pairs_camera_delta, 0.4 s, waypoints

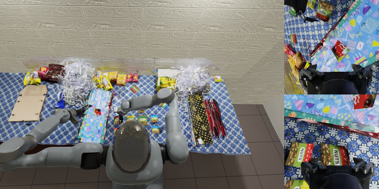R -227 234 1367, -36 48 80, -16 -88 46, 99. L -461 136 1266, 30 -5 95, -64 73 24, 101. Camera 1339, 1 -48 -88

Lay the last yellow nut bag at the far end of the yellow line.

R: position x=+40 y=-39 z=-36 rotation rx=-0.2 ry=+0.4 rz=-0.3 grip=+1 | L: position x=+0 y=+0 z=+0 grip=+1
